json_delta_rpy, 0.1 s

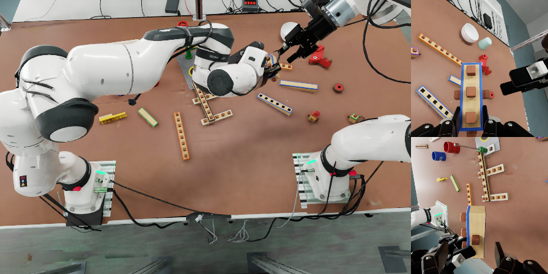R 321 -303 375, -22 68 -70, 4 -71 -70, 67. L 280 -256 337, 53 -62 -58, -5 -70 71, 32. Camera -257 11 1030, 39 -1 -92, -5 -100 -1

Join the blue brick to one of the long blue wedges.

{"right": {"grip": 0.74}, "left": {"grip": 0.00}}
